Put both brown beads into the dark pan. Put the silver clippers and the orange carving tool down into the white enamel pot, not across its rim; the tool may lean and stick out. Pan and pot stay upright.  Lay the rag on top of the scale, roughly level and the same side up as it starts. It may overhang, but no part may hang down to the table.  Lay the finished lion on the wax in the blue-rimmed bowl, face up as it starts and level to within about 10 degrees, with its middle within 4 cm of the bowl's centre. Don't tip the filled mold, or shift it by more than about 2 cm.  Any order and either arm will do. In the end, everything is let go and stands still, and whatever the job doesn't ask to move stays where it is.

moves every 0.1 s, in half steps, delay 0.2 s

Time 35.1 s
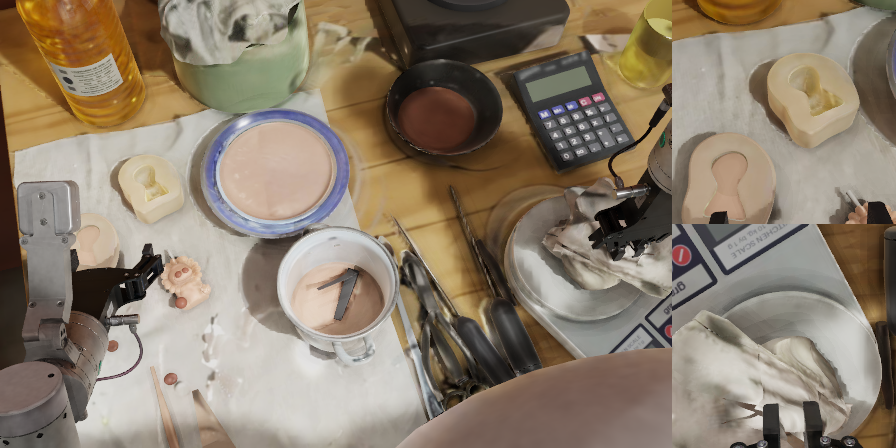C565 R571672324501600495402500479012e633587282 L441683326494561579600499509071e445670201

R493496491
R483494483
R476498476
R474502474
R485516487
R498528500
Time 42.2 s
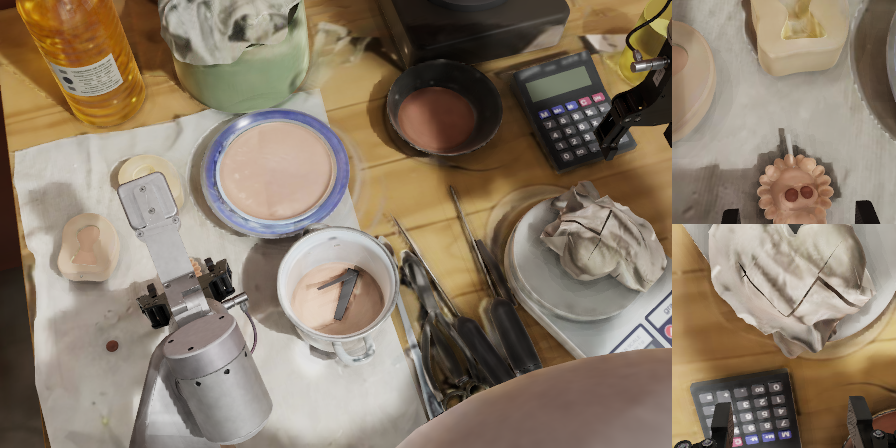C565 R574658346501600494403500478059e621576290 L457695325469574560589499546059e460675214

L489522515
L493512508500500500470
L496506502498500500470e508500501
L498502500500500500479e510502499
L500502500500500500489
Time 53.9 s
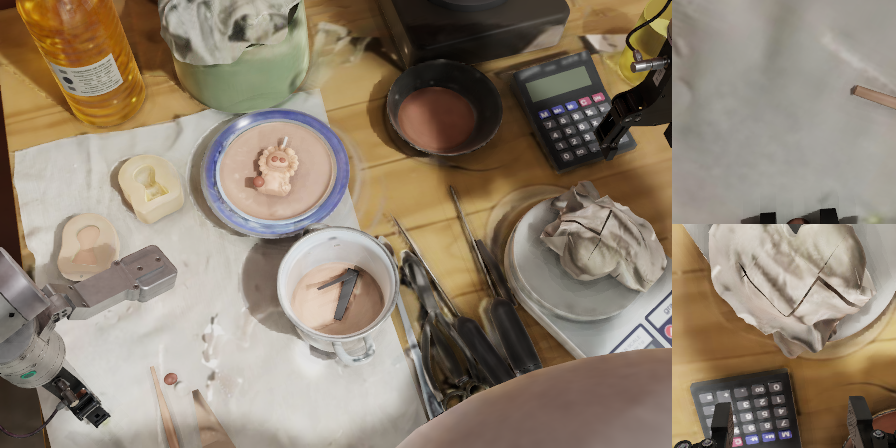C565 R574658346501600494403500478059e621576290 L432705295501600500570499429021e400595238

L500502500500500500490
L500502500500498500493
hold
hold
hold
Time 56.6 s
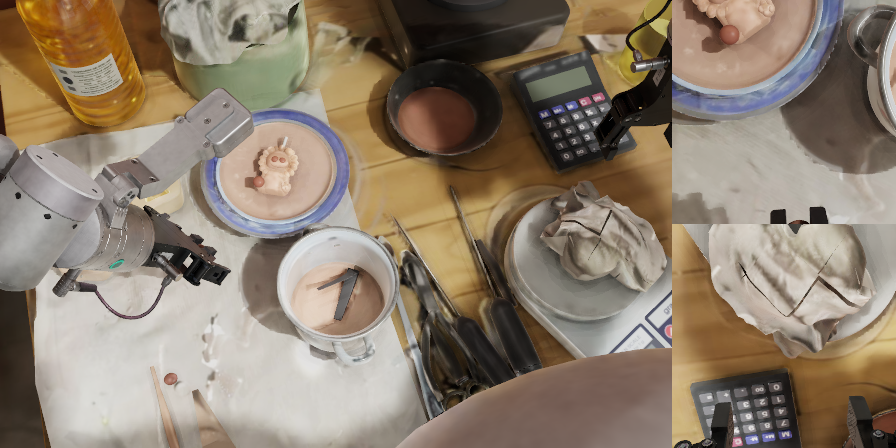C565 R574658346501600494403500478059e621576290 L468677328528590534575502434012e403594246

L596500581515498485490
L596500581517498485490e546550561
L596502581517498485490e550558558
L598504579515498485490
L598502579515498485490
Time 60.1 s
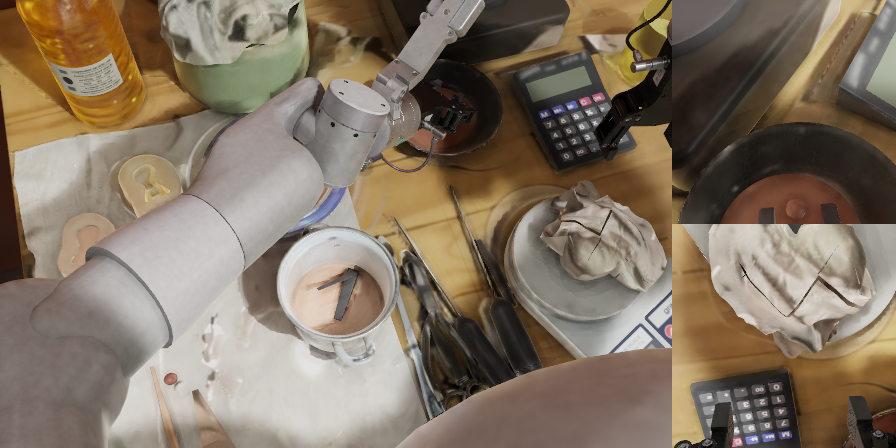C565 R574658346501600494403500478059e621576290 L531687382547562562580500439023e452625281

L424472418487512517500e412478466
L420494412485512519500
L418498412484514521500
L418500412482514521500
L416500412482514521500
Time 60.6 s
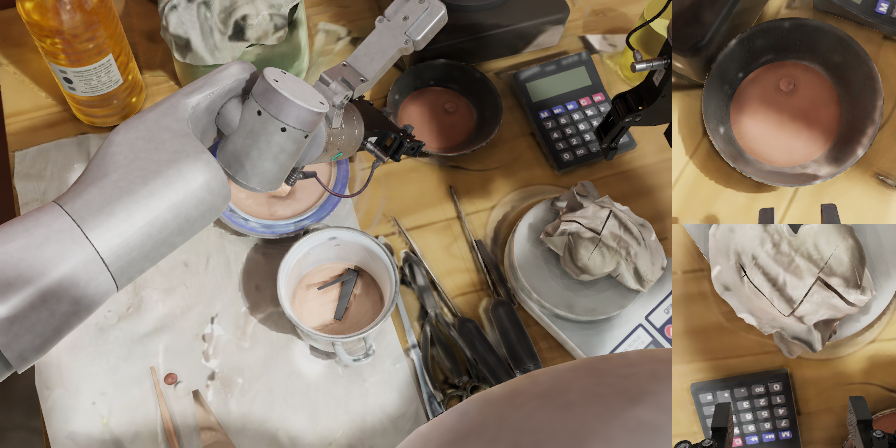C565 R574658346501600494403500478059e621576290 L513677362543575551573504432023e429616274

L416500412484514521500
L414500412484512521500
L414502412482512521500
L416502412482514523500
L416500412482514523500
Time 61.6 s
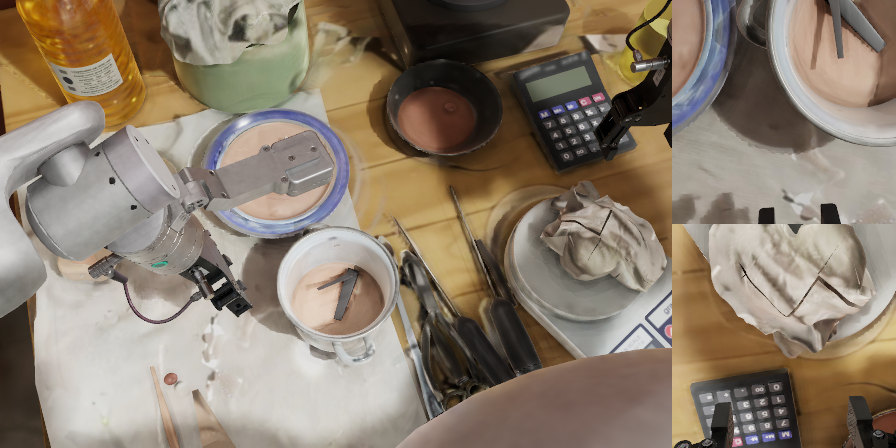C565 R574658346501600494403500478059e621576290 L471678316517597515552504415023e407594253

L444548440485512519500
L457558451487510515500
L476548466489506509500
L488534477492504505500e513490517
L495518490e511486513
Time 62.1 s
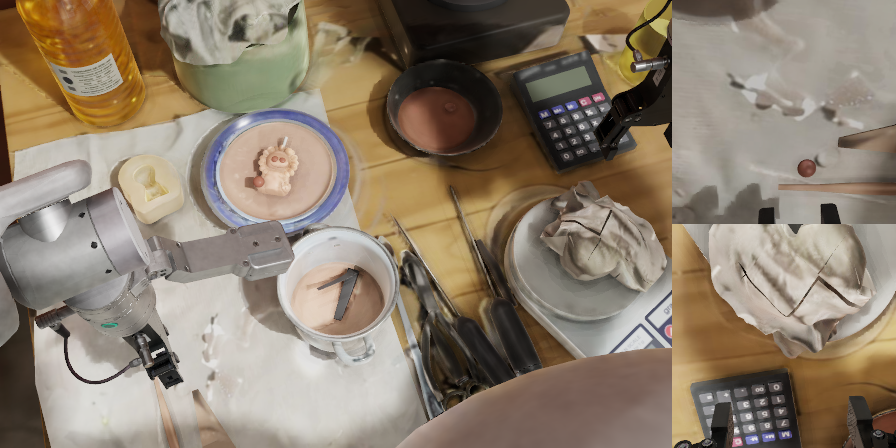C565 R574658346501600494403500478059e621576290 L456687302502600503543502410023e406587249

L494506500
hold
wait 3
L502512500
L504522500
L506544498
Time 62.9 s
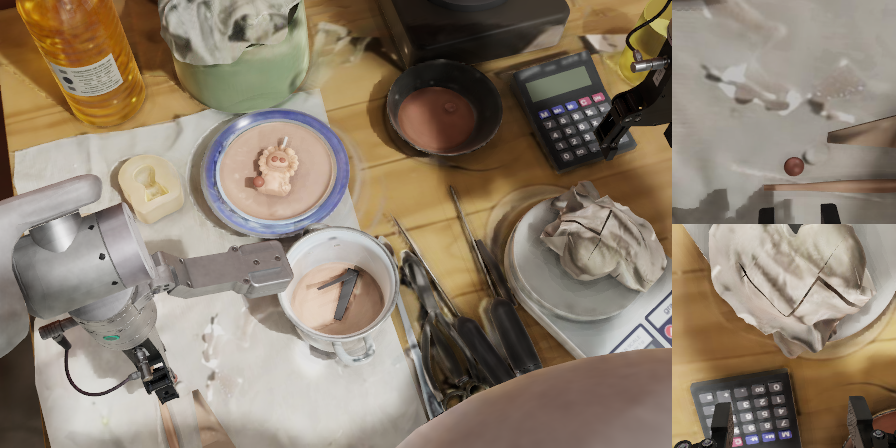C565 R574658346501600494403500478059e621576290 L455691300500600501541500409023e407586251

L508560501
L506556496
L504542496
L502526498
L500518498
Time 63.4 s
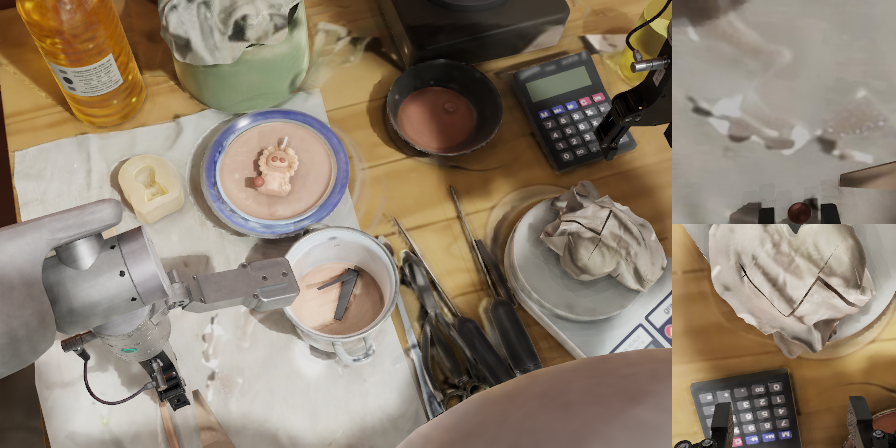C565 R574658346501600494403500478059e621576290 L456701300500600501542500409023e408592254

L500512498500500500495
L500508498500500500495
L500504498500500500489e506494506
L500504498500500500492e506492506
L498504500500500502490
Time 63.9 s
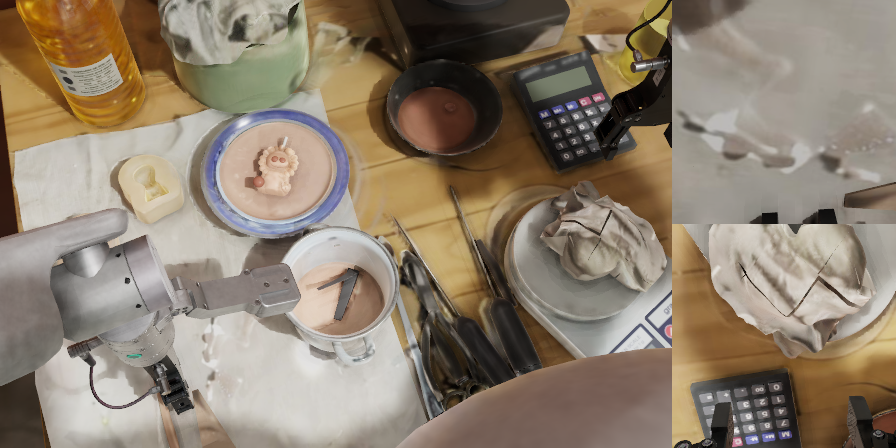C565 R574658346501600494403500478059e621576290 L456705300501600501542500409018e409594255

L498502500500500502494
hold
hold
hold
hold
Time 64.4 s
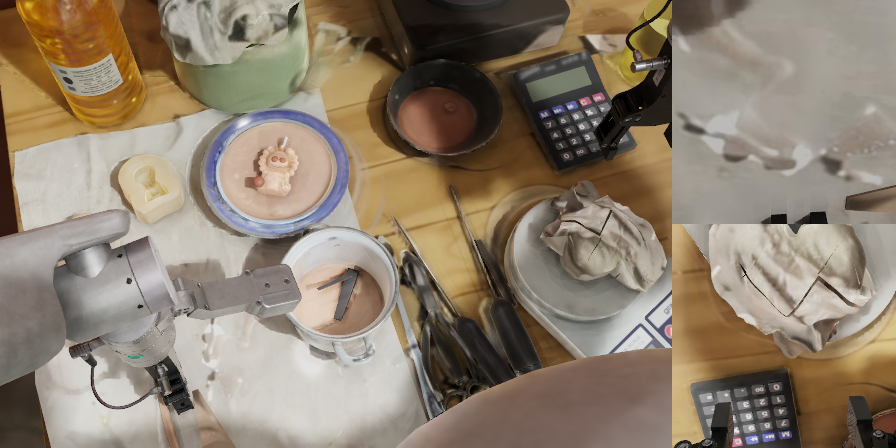C565 R574658346501600494403500478059e621576290 L456705300500600501542501409011e409593256

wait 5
L500490498
L500478498
L506452506502496494490
L511432515507494490490
L518404525513490487490
L526386530515488483490
L546398555518486479490
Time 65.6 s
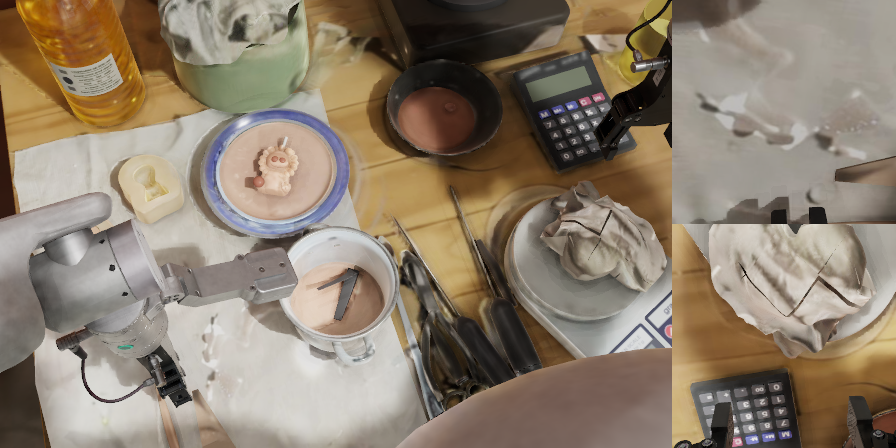C565 R574658346501600494403500478059e621576290 L457695301504600503545500411011e408589252

L563420575520484479490
L576458590520486479490
L586486592518486479490e530518554
L589500593515486481490e538524563
L587500595515486481490
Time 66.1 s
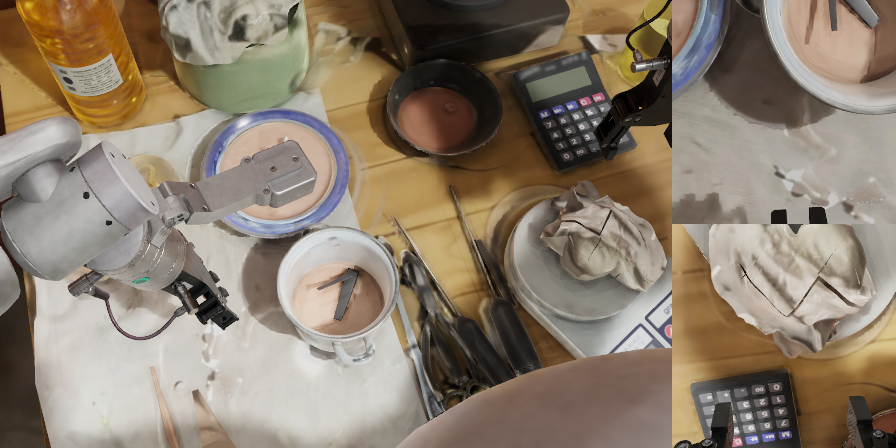C565 R574658346501600494403500478059e621576290 L472677317520596519557504418011e407588251

L589500593516486479490
L588500593515486481490
L589500593515486481490
L589500593516486479490
L589500593516486479490
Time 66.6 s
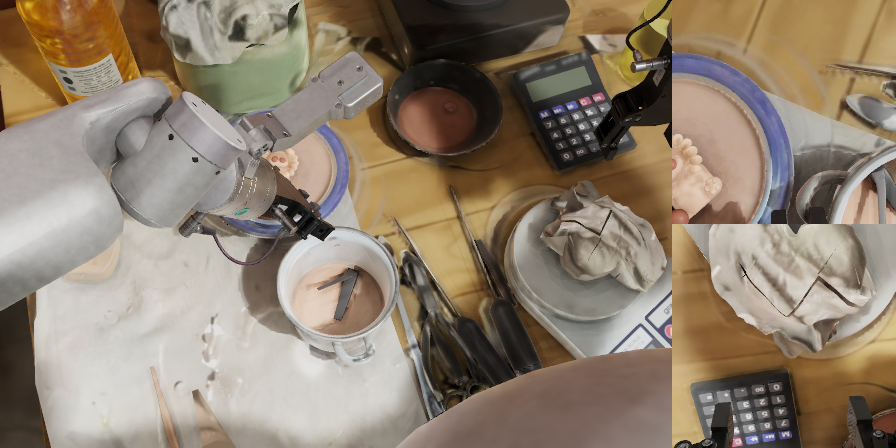C565 R574658346501600494403500478059e621576290 L494677341532588536568505427011e418596266

L589500593515486481490e561564545
L588504589513488481490e567566539
L586510586512488479490
L573526577509490485490
L565540565507492490490
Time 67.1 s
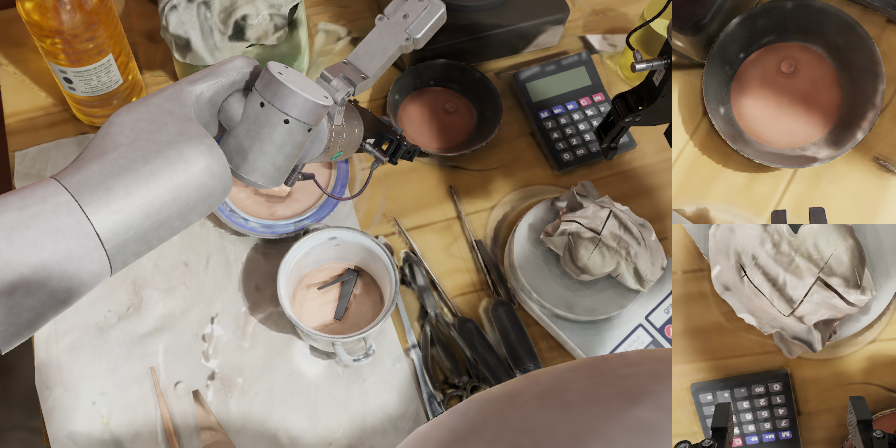C565 R574658346501600494403500478059e621576290 L515678365541575551577502436011e433609277

L552556552504496496490
L543566541
L532564534e576546506
L528558530e576544500
L523542520
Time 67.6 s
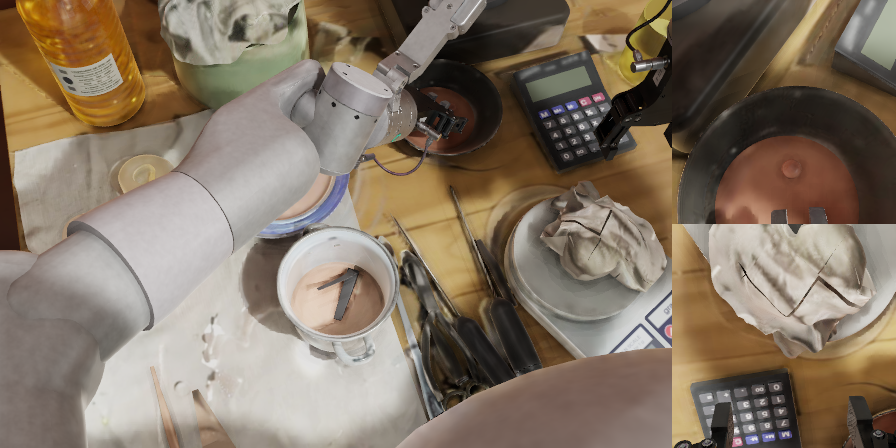C565 R574658346501600494403500478059e621576290 L529690380543570557579501439011e453619283

L515528515
L503514508500498500514
L504506500498498496514
L502496502498500498512
L500496504
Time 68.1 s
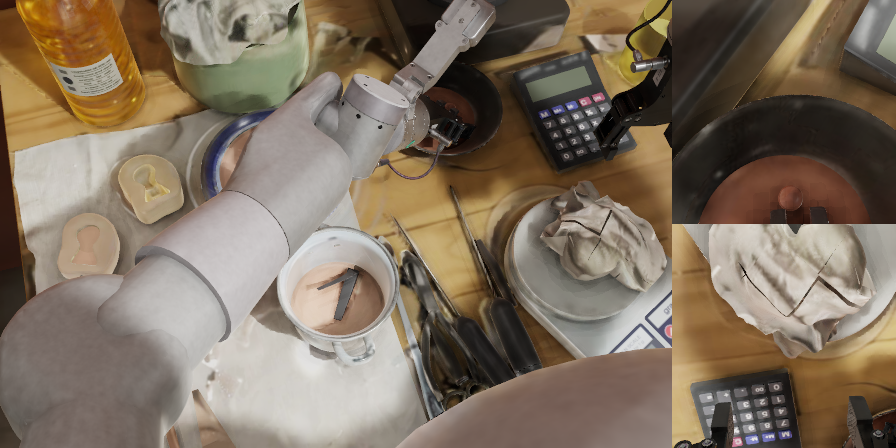C565 R574658346501600494403500478059e621576290 L533698383543571557579501439016e465627282

L500496504
hold
hold
hold
hold
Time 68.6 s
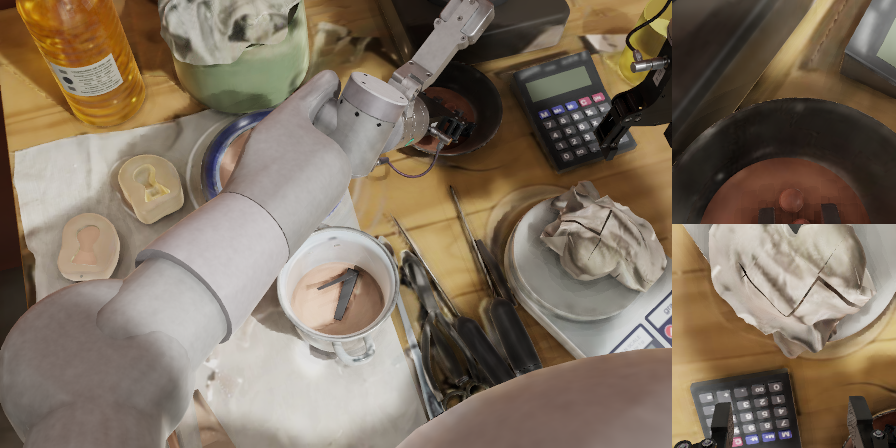C565 R574658346501600494403500478059e621576290 L533698383543570556579500439023e465628282

hold
hold
hold
hold
L498490496
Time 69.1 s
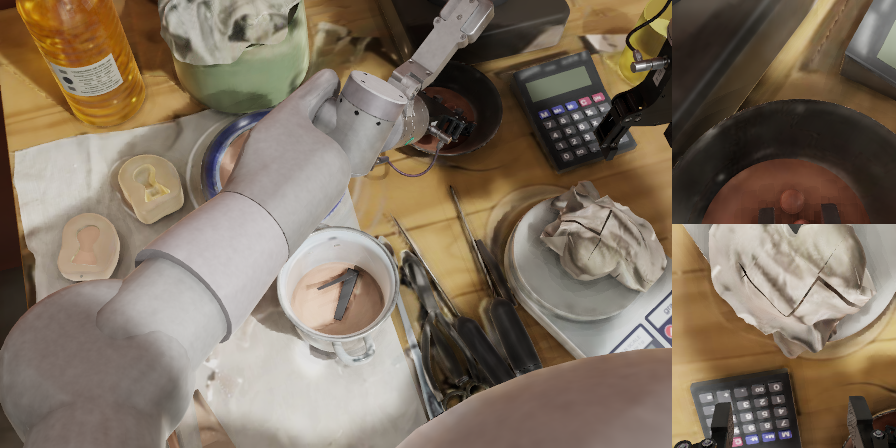C565 R574658346501600494403500478059e621576290 L533698384543570556579500439023e464627282

L495476492
L485440487
L479414480
L465406461504512506500
L452412440505522512500
L433444427507536521500e396456474
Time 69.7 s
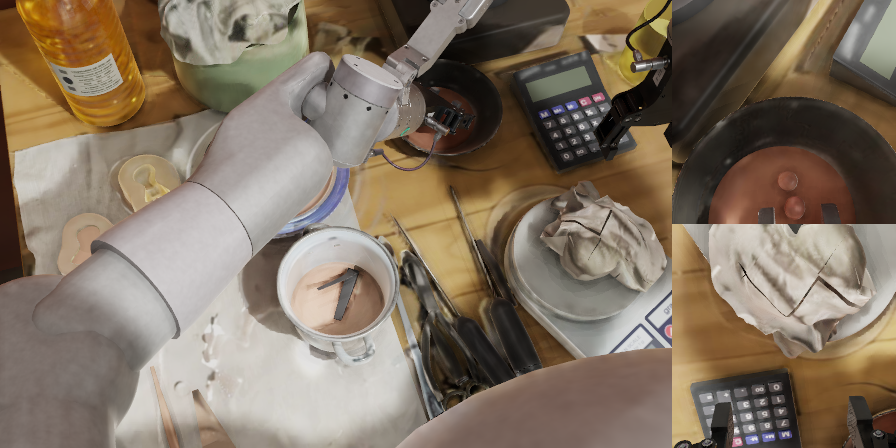C565 R574658346501600494403500478059e621576290 L530686379543572555579500438023e453623281

L428476417506548527500e406450469
L422496412504548528500
L422494414506550531500
L422496414506550531500
L422496414504550530500
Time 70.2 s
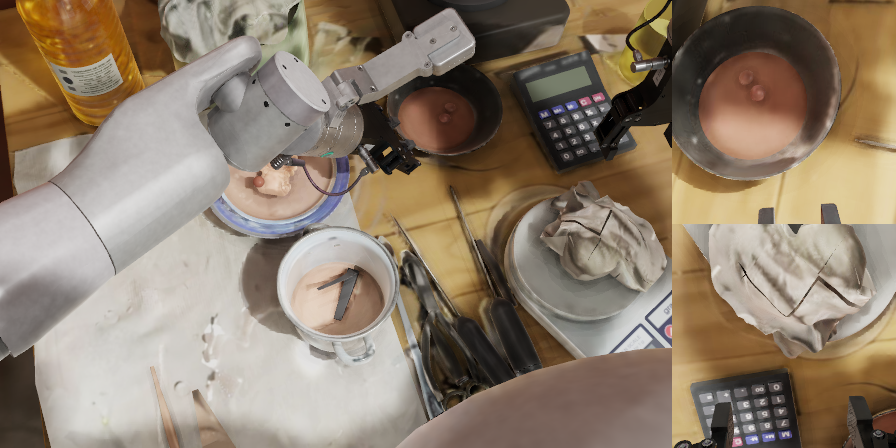C565 R574658346501600494403500478059e621576290 L514677358546579541549516414023e430611275

L422498412504550530500
L422496414506550529500e453452454
L422498412506550529500e455458453
L426498412504548528500
L426496412504550530500
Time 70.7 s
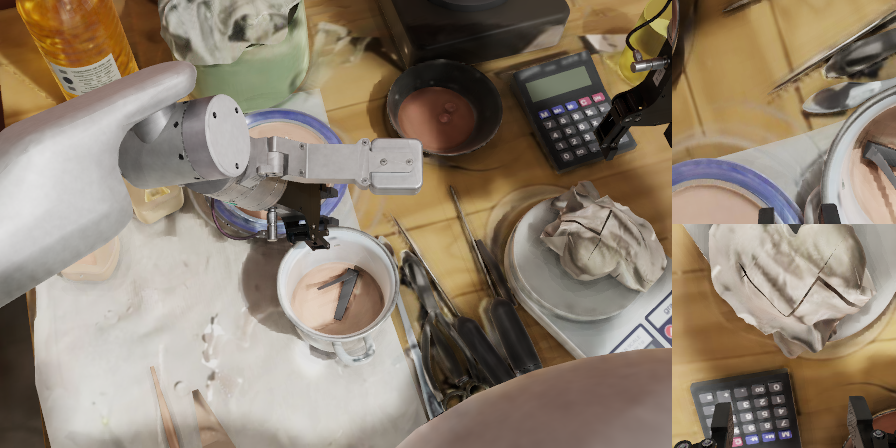C565 R574658346501600494403500478059e621576290 L495677336539589524499527404023e417595265

L426496412504550528500
L426496412504550528500
L426498412504550528500
L426498412504550528500e466486437
L428500413504548528500e467492433
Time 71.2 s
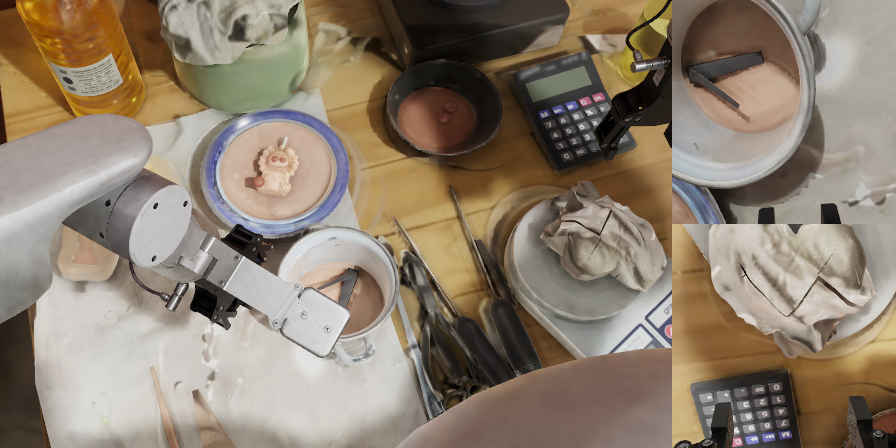C565 R574658346501600494403500478059e621576290 L478677316525596514454524415023e410586254

L438512417504548526500
L441524424504550528500
L454536439502544524500
L467542452501536520500
L482534469501524512500
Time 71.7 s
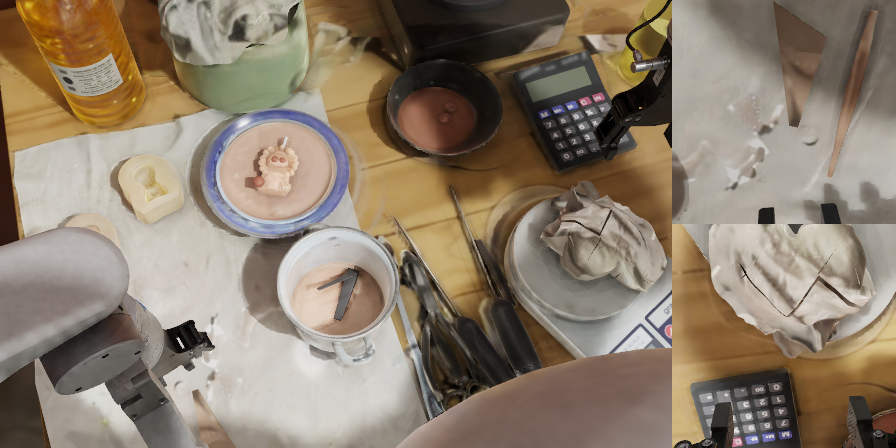C565 R574658346501600494403500478059e621576290 L459681294502599512414508449023e403583240

L494524475500516506500
L497512488498508504500
L501506492e496514498
L500502496e494514496
hold
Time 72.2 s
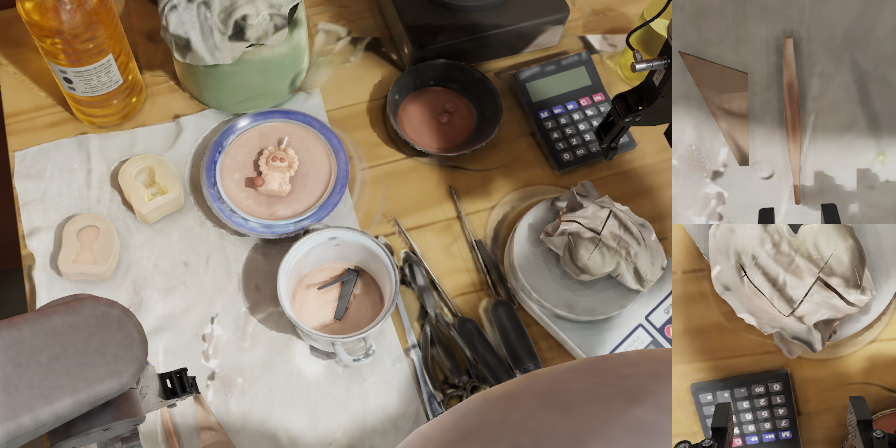C565 R574658346501600494403500478059e621576290 L455686289495599513407500464023e402584239

hold
hold
L502514496500498498500
L502526494
L501552490
L501572490500496500500
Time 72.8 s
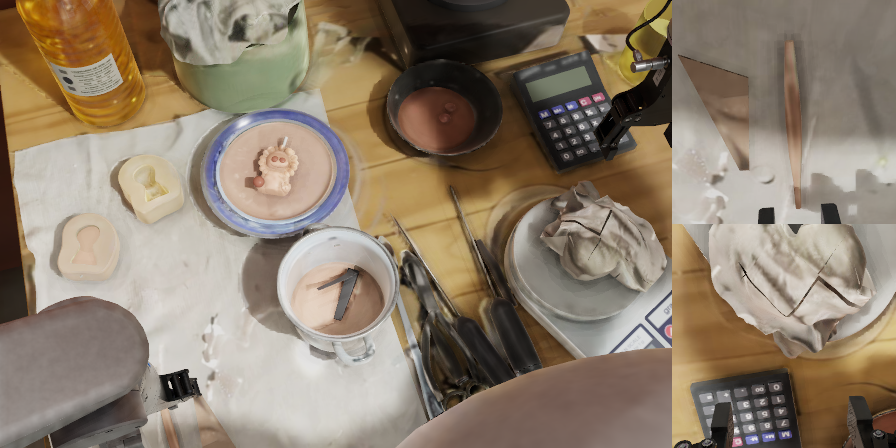C565 R574658346501600494403500478059e621576290 L456688288495599513407500464023e402587240

L501568492e499550518
L500554496e497550512
L500536500
L500524498
L502514500500500500486
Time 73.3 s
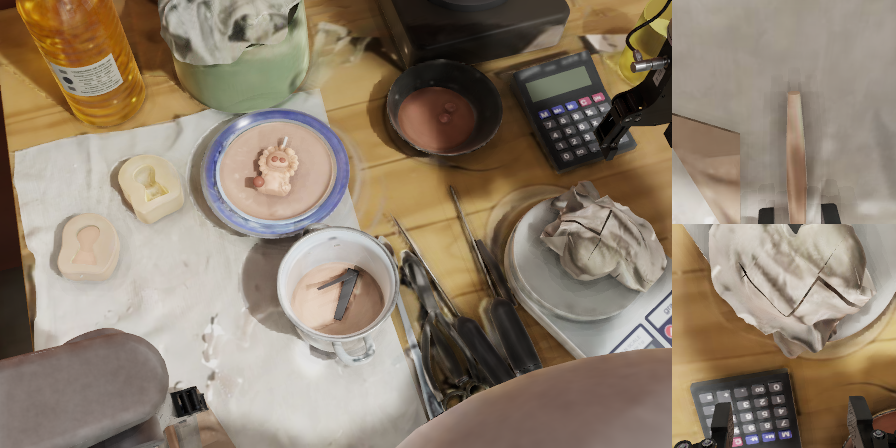C565 R574658346501600494403500478059e621576290 L455701288495599514407500462023e402595243

L502512498498500500486
L502506498498500500481e496516496
L500502498500500500489e496514494
hold
hold
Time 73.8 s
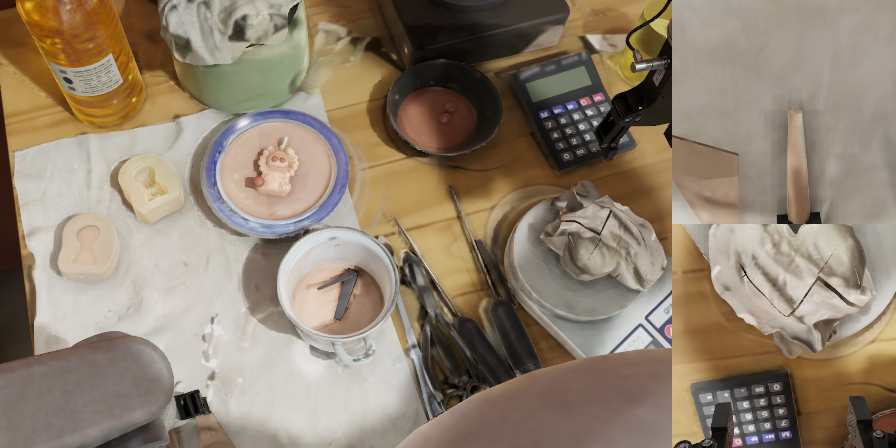C565 R574658346501600494403500478059e621576290 L455705288495599513407500462005e402598244

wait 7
L500490502
L502478502
L508456507496494496496
L511440509493486489496
L516412521491478485496
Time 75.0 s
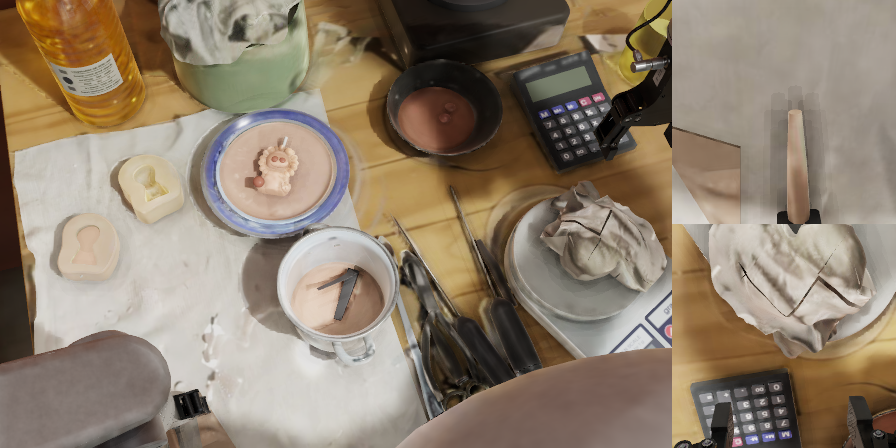C565 R574658346501600494403500478059e621576290 L456702287496599512408501461005e401597243

L520392526487472483496
L533386541485468479496
L545390547484462475496
L564420559482458473496e529462544
L577448568480458472496e538470561
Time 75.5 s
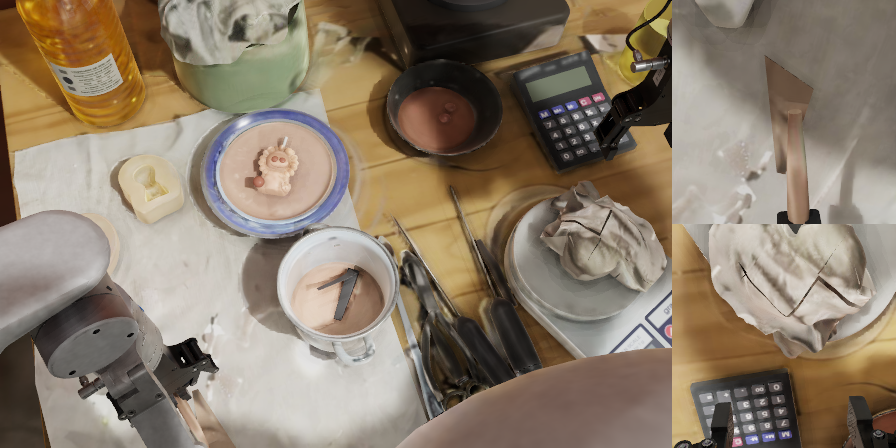C565 R574658346501600494403500478059e621576290 L463679291512599497421508439005e402590241

L583470570478458474496
L591480573478456472496
L595486569476456470496
L595486569476456470496
L584492562478462472496
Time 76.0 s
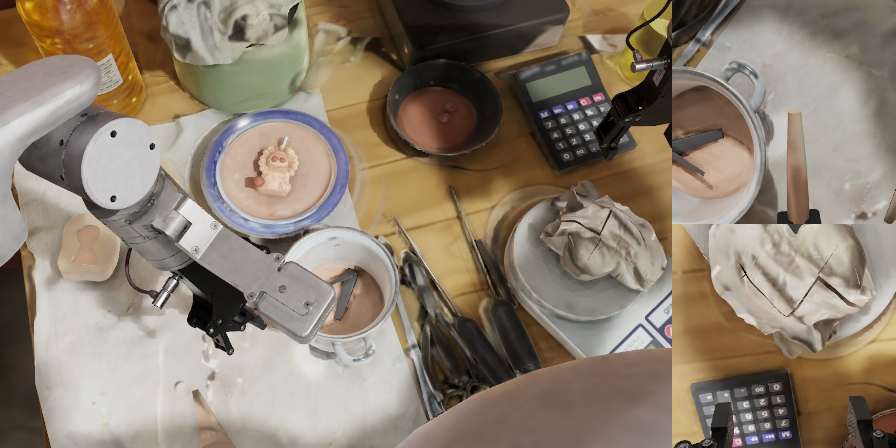C565 R574658346501600494403500478059e621576290 L485668306540591488453509412005e410588255

L574500554482466477496
L548532534489478485496
L525558518495490492496
L508576505496496498496
L502580500
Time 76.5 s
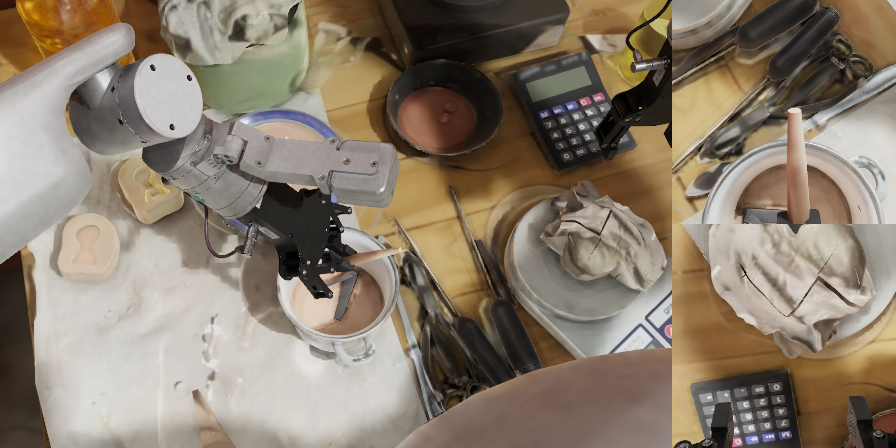C565 R574658346501600494403500478059e621576290 L502670319560579490481502402005e417596265

L502572498
L500564500
L500548500
L500534500
L500516500500500500521
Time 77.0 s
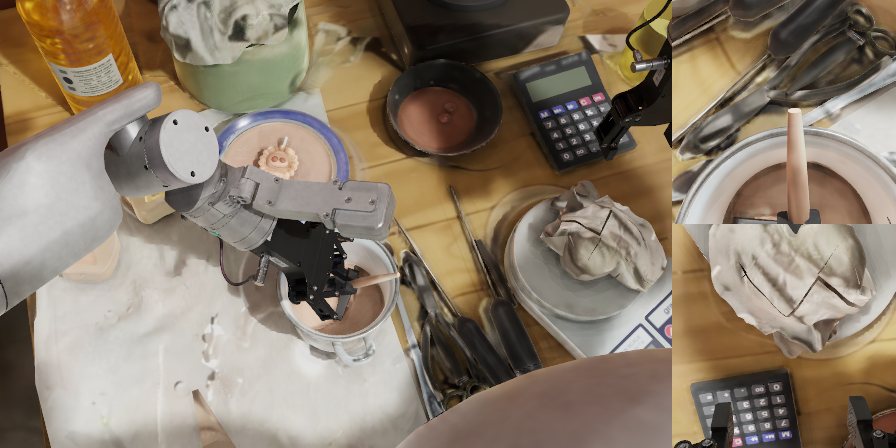C565 R574658346501600494403500478059e621576290 L503686319561579489482501402005e419605268

L500506502500500500521
L500502502500500500517
L500502502500500500505
hold
hold
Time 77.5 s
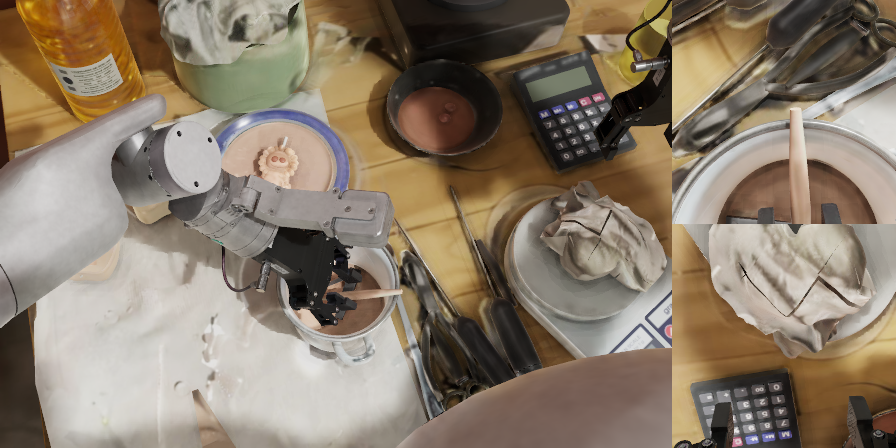C565 R574658346501600494403500478059e621576290 L503689319561579489482500402024e420607268

hold
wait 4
L496488500
L490476501
L478446504
L469420508
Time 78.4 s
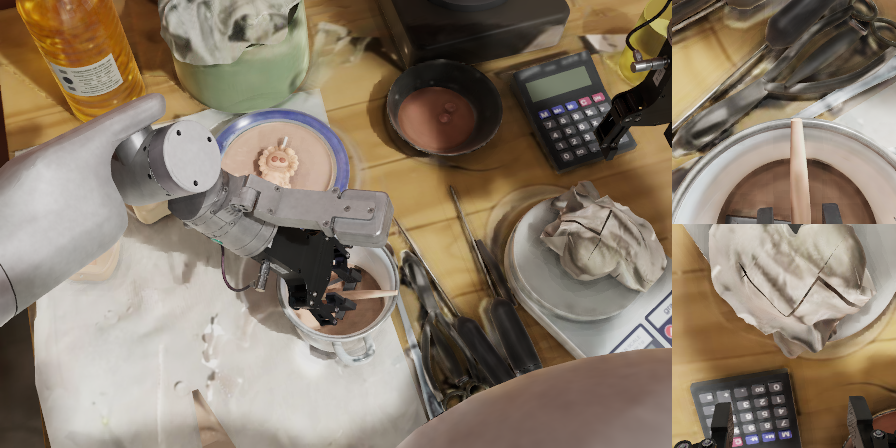C565 R574658346501600494403500478059e621576290 L503689319561579489482500402025e419606268

L449402510
L435398507
L429410505
L434422503
L454448501
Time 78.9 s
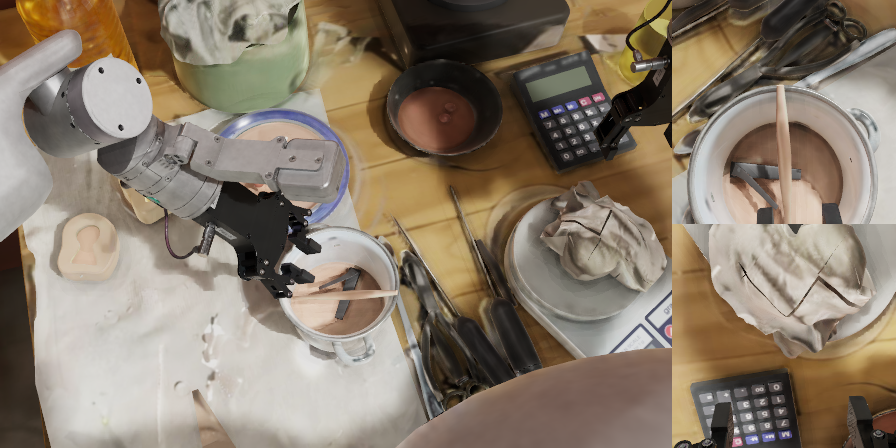C565 R574658346501600494403500478059e621576290 L493671320561579488482499402025e414598263

L470464504
L486482501
L496490504
L500496502
L500496502
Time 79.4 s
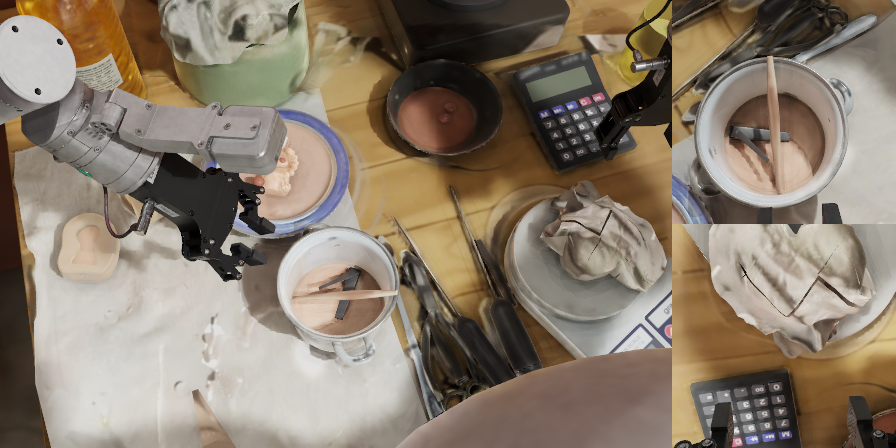C565 R574658346501600494403500478059e621576290 L482660320561579489482500402025e410593257

L500496502
L500496502
L500496500
hold
hold
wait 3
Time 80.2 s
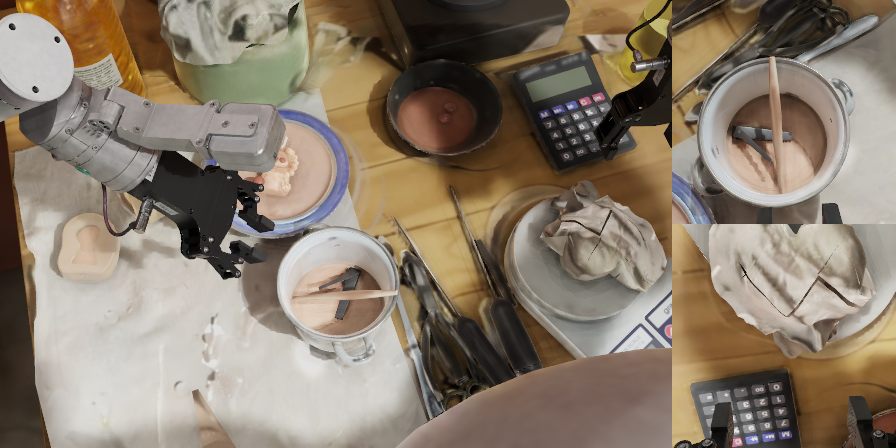C565 R574658346501600494403500478059e621576290 L482660320561579489482500402025e410593257

hold
hold
hold
hold
hold
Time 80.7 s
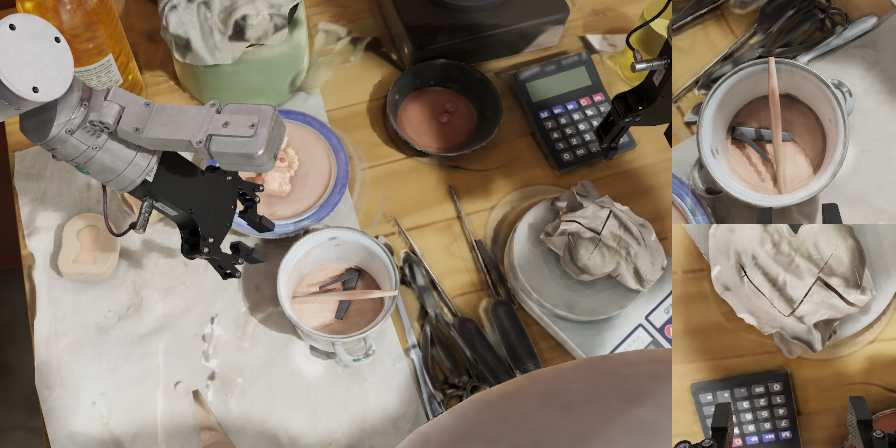C565 R574658346501600494403500478059e621576290 L482660320561579489482500402025e410593257

hold
hold
hold
hold
hold
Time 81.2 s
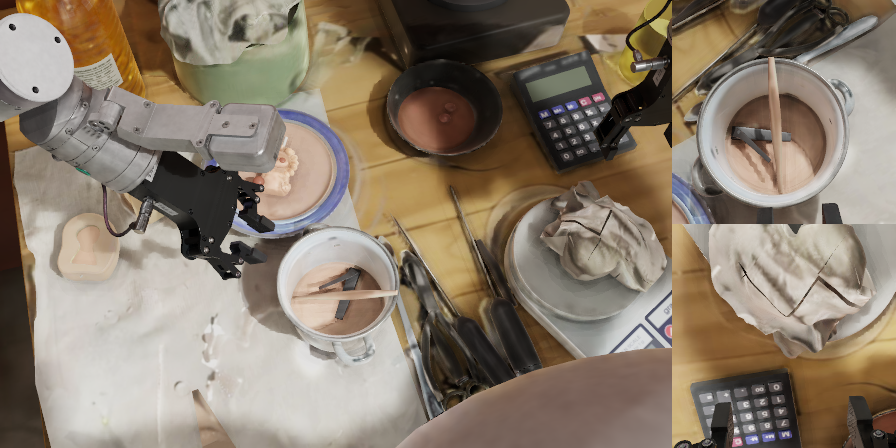C565 R574658346501600494403500478059e621576290 L482660320561579489482500402025e410593257

done
